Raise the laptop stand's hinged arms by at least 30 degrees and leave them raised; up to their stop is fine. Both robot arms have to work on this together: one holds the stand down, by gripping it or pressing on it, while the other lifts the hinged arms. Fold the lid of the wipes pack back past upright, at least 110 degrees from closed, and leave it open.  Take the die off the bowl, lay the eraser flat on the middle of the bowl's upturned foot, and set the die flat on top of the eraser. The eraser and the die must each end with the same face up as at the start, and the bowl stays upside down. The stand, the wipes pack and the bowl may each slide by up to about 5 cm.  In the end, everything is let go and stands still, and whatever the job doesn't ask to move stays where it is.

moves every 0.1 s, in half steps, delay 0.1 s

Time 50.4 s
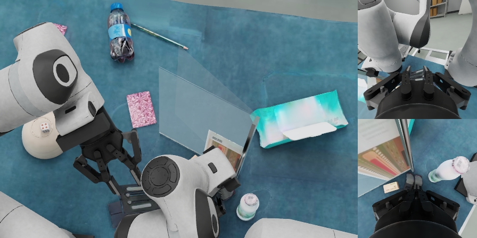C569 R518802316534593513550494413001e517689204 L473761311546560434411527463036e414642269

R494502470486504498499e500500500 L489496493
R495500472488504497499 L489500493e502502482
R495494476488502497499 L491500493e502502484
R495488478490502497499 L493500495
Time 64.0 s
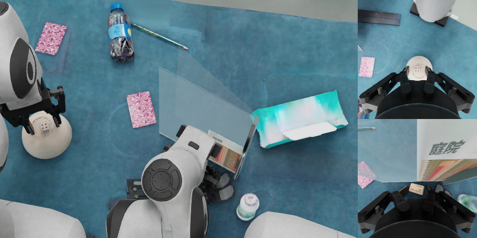C569 R508804335522591536586500448052e508709203 L423790351509595471405500469048e424641291

R501498494
R502498496
hold
hold
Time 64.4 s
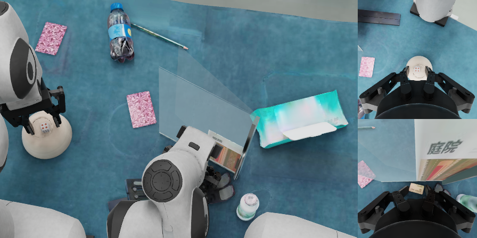C569 R509804334522591536586500449052e509709202 L423790351509595471405500469048e424641291

hold
hold
hold
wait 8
R496492498500502500505
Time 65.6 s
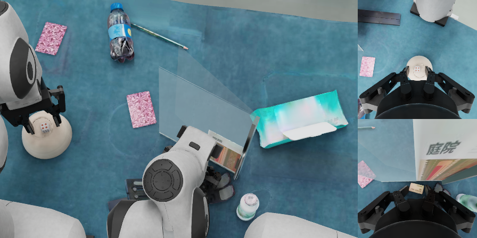C569 R509804334521591536586500449052e509709202 L424789352509596472405500469048e424641291

R491484495500504500505
R493482493
R495480491
R499488492
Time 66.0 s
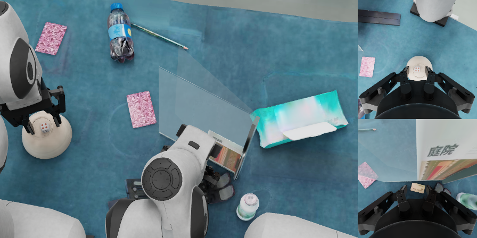C569 R507803334521591535585501447057e509708202 L424789352509595472405500469048e424641291

R503492494
R506500497
R506504499
R506508501
R508510503
R508512503
R509514505
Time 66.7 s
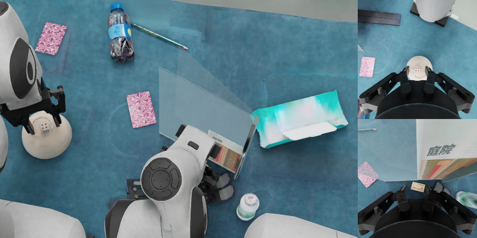C569 R507802334520591535585501447057e510708202 L424789352509595472405500469048e424641291

R505512505
R503510506
R501508506
R501508506
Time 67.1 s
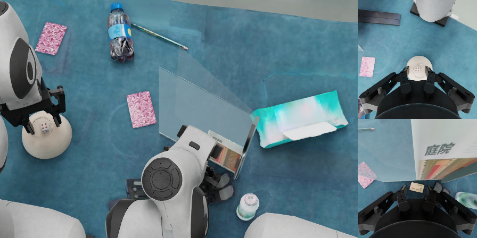C569 R508803334521591535585501447057e509708202 L424789352509595472405500469048e424641291

R501508506
R499508506
R497504506
R495502507
R495498509
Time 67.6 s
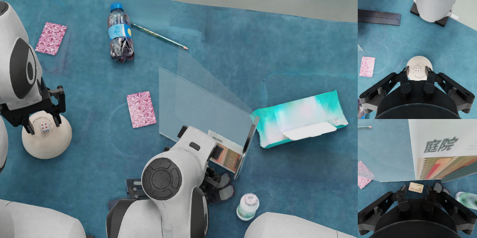C569 R508804333522591534584500446057e509708202 L424789352509595472405500469048e424641291

R499498508
R501496508
R501496506
R500496504
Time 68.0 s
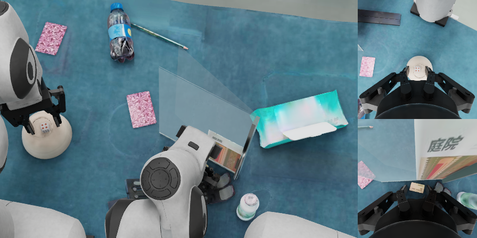C569 R508804334522591534584500446057e508708203 L424789352509595472405500469048e424641291

hold
hold
hold
hold
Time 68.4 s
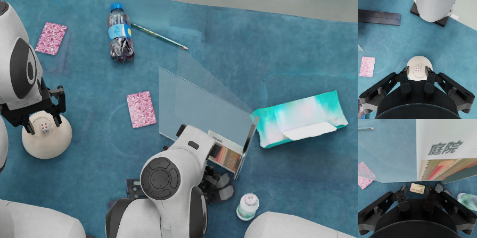C569 R508804335522591535585500447057e508709203 L424789352509595472405500469048e424641291

hold
R500502498500500500460 L498500500500500500460
R500502498500500500460 L498500500500500500460
R500502498500500500460 L498500500500500500460
R500502498500500500460 L498500500500500500466
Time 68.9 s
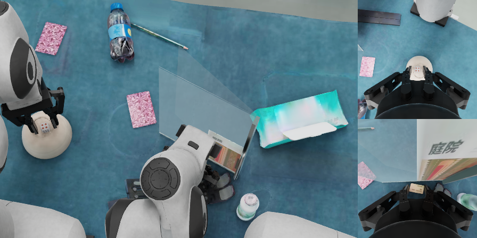C569 R508804335522591535585500447044e508709203 L424789352509595472405500469030e424641291

R500502498500502500460 L498500500500500500475
R500502498500502500460 L498500500500500500484
R500502498500502500460 L498500500500500500484
R500496496 L498492500500500500484
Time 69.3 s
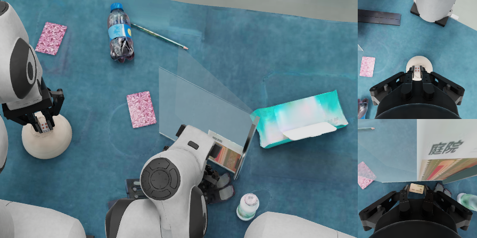C569 R508804335522591535585500447043e508709203 L424789352509595472405500469017e424641290

R497488494 L498486500
R495474489 L500460500
R492460485 L500436502
R491438477 L503416526
R494422468 L506402550
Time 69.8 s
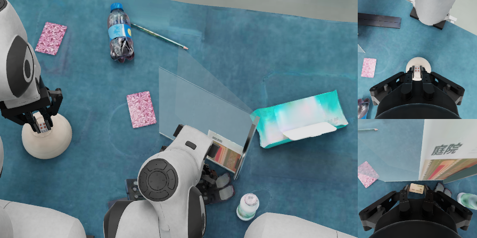C569 R506802335522591537586501448043e510708202 L423785351509595470405499469017e423641286

R506428463494512501490 L509412575
R515442460492520503490 L511428589
R524456463491528505490 L511446595
R528462466491534505490 L516458599
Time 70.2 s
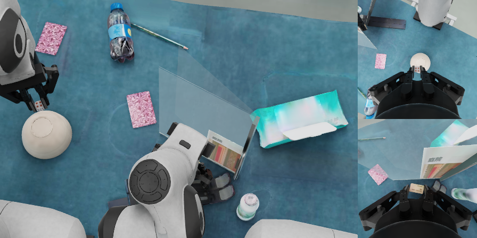C569 R504792332522590537584502446043e517705198 L424772359509596473405500469017e422641280

R528464468491538505490 L520464602
R528466468491540505490 L524470604494498499490
R528466468491540505490 L525470608494498497490
R528464468493540505490 L525472610494500497490
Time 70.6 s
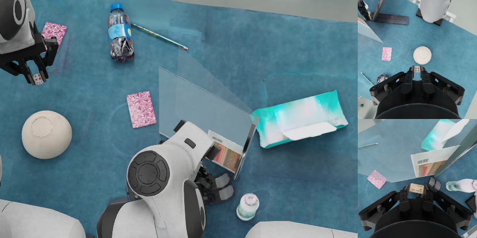C569 R505788329524592531575503434043e519703198 L424764371508596474405500469017e424641285

R528464468493540505490 L525472610494500497490
R530462468495540505490 L525470612494500497490
R530460468495540505490 L527470612496500497490
R531462470495538505490 L527472610
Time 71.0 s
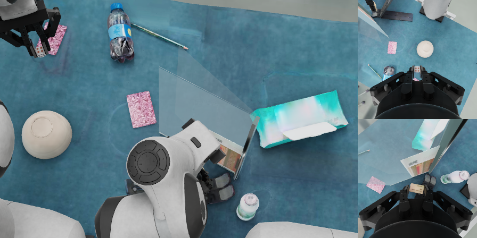C569 R507783327525594525562504422043e520702198 L426758384508596474405499468017e426641294

R527470475496530502490e517516488 L524484586
R529464472494536503490e513516490 L521496560496500497490
R533458470495544505490 L518508536496500497490
R531462474496536502490 L517512524496500497490
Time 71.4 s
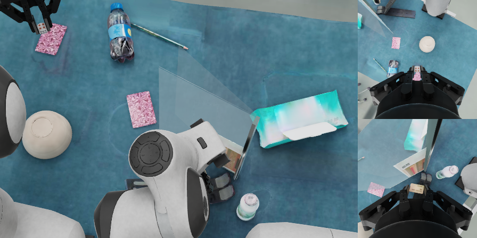C569 R508780324525595519550504413043e521702197 L427754394507596474405499468017e428643301

R529460474497536504490 L516510518495500495490
R531464472494536503490 L516508518497500494490
R531464470494536503490 L514506518
R527472477494528503490 L508506513
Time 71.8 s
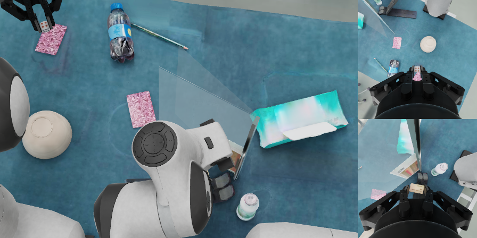C569 R509775322525596514536505407043e522704196 L428754395509596472405499467017e428643303

R528474479496526500490 L503504508
R528476479496526500490
R528476479494526501490e510488499 L496498498
R528474479494526501490e510484499 L496496497
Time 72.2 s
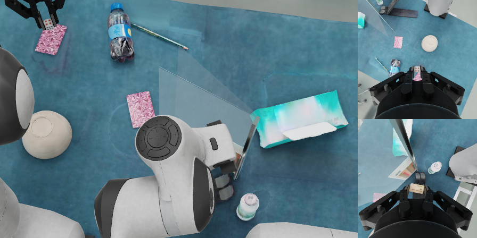C569 R510772320524596511526505404043e522704196 L430755397509595472405500468017e429644306

R527474477494526503490 L498496496
R525480477494524501490 L500498496
R524486479494518501490 L502498496
R524490483494514499490 L502498496
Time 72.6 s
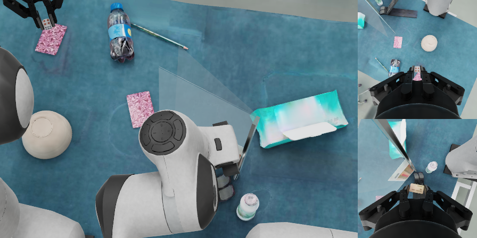C569 R511770319523597509518505402043e522703196 L429755397509595472405500468017e429644306

R522492485494510499490 L502498496
R522492485496510498490 L502498496
R522494485496510498490 L500498496
R519494488496508498490 L500498496
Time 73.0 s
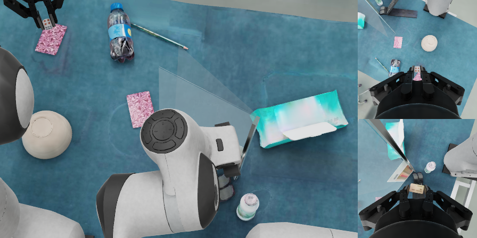C569 R512769318523597508515504401043e522703196 L429755397509595472405500468017e429644306

R513496492 L500498496
R505498495 L500500496
L502500496
L502502496
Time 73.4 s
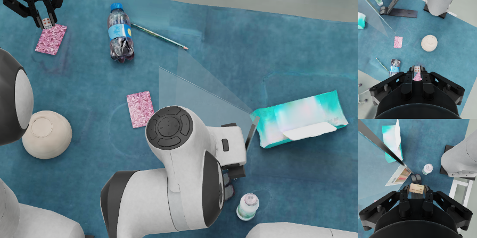C569 R514769317524597505512502401043e522702196 L429755397510596472405500468017e429644305

L502502496
L500502496
hold
hold
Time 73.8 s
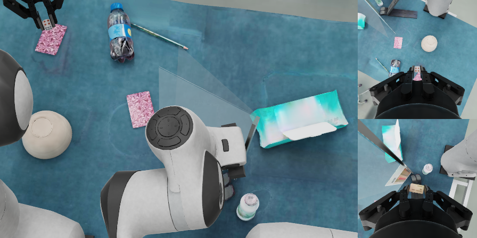C569 R514769317524597505512502401043e522702196 L429755396510595472405500468017e429644305

hold
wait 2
Re512472503
Re523446507
Re536418514
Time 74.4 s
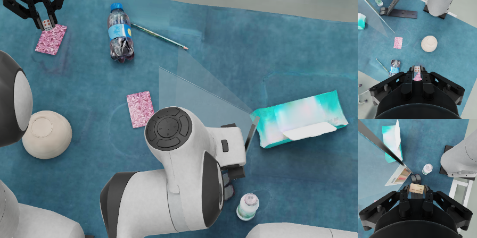C569 R514768317525597506512502401043e523701196 L429755396510595472405500468017e429644305

R496504500e545396521
R496508498e550382528
R498510496e551382536
R498510498e551388540
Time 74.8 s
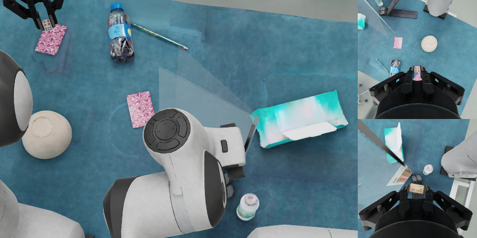C569 R514768317525597507513504401043e529691198 L429755396510595472405500468017e429644305

R498506498e549400542
Re549414540
Re551426540
R498496504e553434540
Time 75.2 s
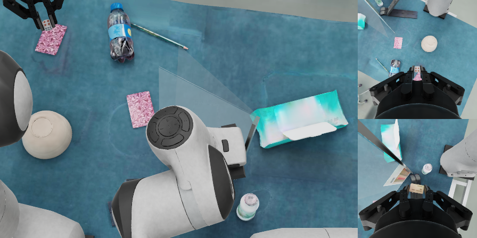C569 R514769317524597504512501401043e536676205 L429755396510595472405500468017e429644305

R500496504e557438542
R500496504e558440543
R500498504e560442549
R500498502e561442553
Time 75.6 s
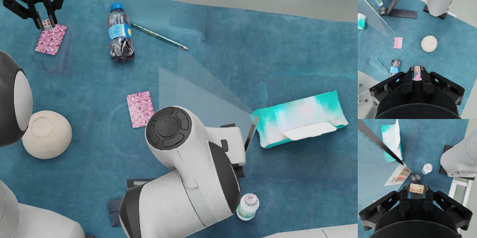C569 R514769317524597505513502401043e544666211 L429755396510595472405500468017e429644305

Re561444559
Re562446563
Re562450565
Re562454567
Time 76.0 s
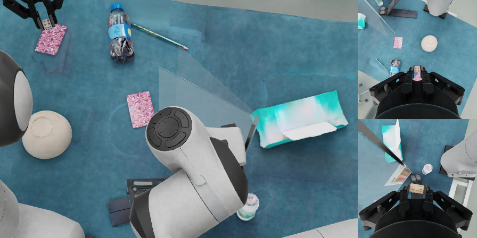C569 R514769317524597505513502401043e553658219 L429755396510596472405500468017e429644305

Re565460569
Re565464571
Re567470571
Re567474573
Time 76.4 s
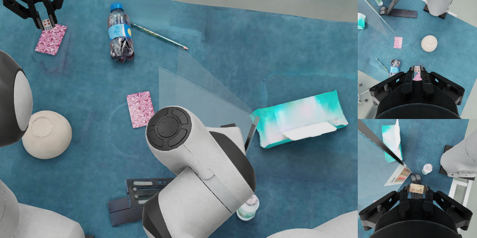C569 R514769317524597505513502401043e562651229 L429755396510596472405500468017e429644305

Re567480573
hold
hold
R502498504
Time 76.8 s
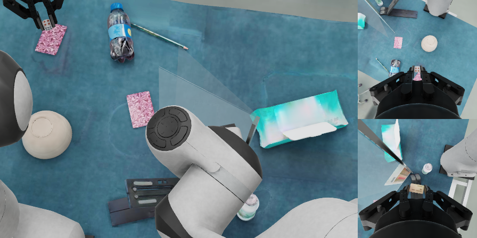C569 R513769317524597505513502401043e570648239 L429755396510596472405500468017e429644305

R505498505
R505498505
hold
hold
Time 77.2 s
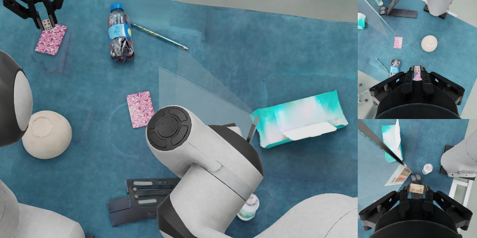C569 R514769317524597505513502401043e571648240 L429755396510596472405500468017e429644305

hold
hold
hold
R489482505499498506490
R477466511496498515490
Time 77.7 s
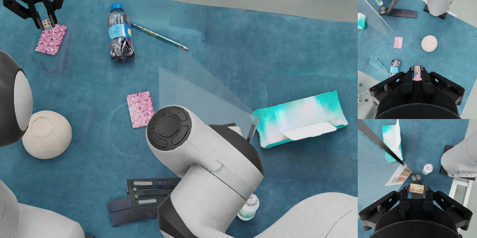C569 R514769317524597505513502401043e572648240 L429755396510596472405500468017e429644305

R466448518494496521490
R458436521493494525490
R444432523491492529490
R434432522488492532490
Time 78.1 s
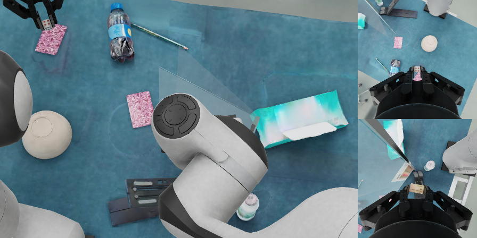C569 R510764320516599505512503401043e575649240 L429755396510596472405500468017e429644305

R420440524485492530490
R411448527485494528490
R428464521488494520490
R422484523489500507490
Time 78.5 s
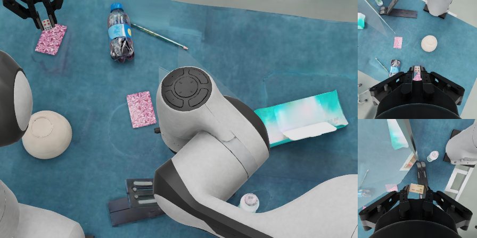C569 R500756324501600502513502401043e576648243 L429755396510596472405500468017e429644305

R415500526488504497490
R414506524489506493490
R402516526488510487490
R394526527488514485490
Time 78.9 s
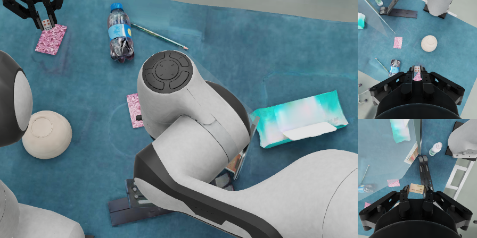C569 R492755327501600500511500401043e570644251 L429755396510596472405500468017e429644305

R386532528490516483490
R406528523490512485490
R407532527490512485490
R409534531492512483490
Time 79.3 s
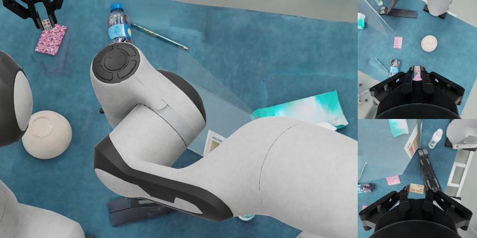C569 R480759330507600497504496400043e556641263 L429755396510596472405500468017e429644305

R403534534492514483490
R419528528492510485490
R417528528492512483490
R417528528491514479490
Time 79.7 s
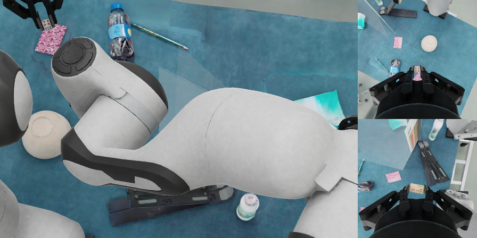C569 R469764334513599495497495400043e543641275 L429755396510596472405500468017e429644305

R407528529491514477490
R420522524490512481490
R414524524492508483490
R413524529494506483490
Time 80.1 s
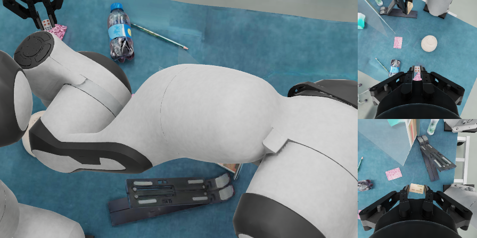C569 R459768338520598493490495401043e532645285 L429755396510596472405500468017e429644305

R405526531496506482490
R418518524496504486490
R416520526496504484490
R415520528496504484490
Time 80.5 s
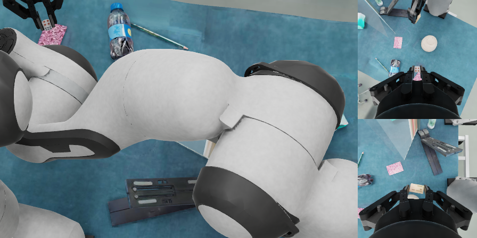C569 R448772342525596493487496401043e522651294 L429755396510596472405500468017e429644305

R405520533498504482490
R419516530498504484490
R417520532498506484490
R416522536498506482490
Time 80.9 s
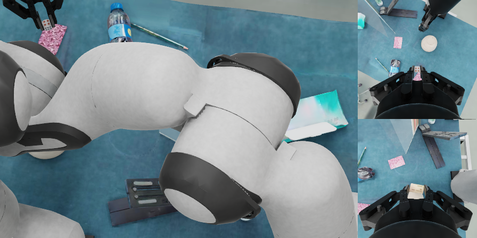C569 R437776345531595494485498401043e512659300 L429755396510596472405500468017e429644305

R412520539498506482490
R421516534498504484490
R435528528497504488490
R452532522495504491490
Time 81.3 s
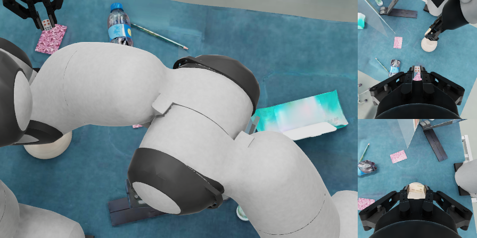C569 R427780350537593495483501401043e502669305 L429755396510596472405500468017e429644305

R464534516495504493490
R475524513495502493490
R483518508495502495490
R488512503495502495490
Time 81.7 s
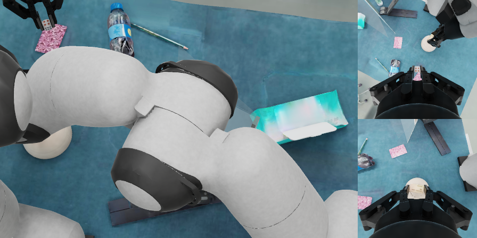C569 R423786352539592494482502402043e496677307 L429755396510596472405500468017e429644305

R492506503496502497490
R494504501
R494504501
R494502501
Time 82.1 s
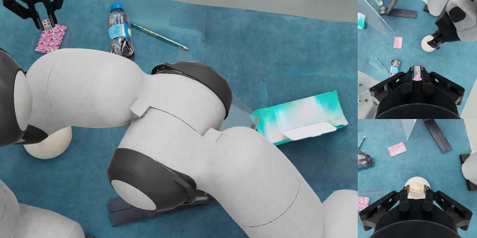C569 R422789352540591494481502402043e495680308 L429755396510596472405500468017e429644305

R494502501
R492502501
R492502501
R492502501
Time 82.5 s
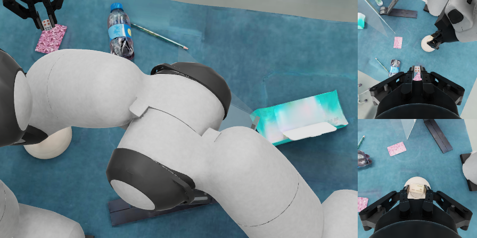C569 R423790352540591494481501402043e494681308 L429755396510596472405500468017e429644305

R492502501
R492502501
R492502501
R494502501
R494502501
R496502498
R496502498
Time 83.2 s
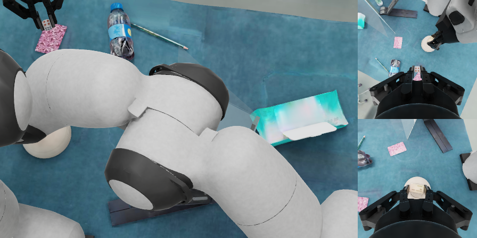C569 R422790352541591493481501402043e494682309 L429755396510596472405500468017e429644305

R498502496
R500502496
R500502496
R499502494
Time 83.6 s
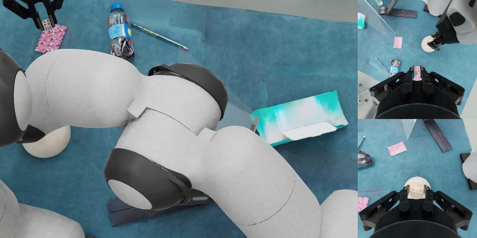C569 R422790353541591493481501402043e493683309 L429755396510596472405500468017e429644305

R499502494
R500502496
R500502496
R498498496
R496494497
R492496497
R490496499
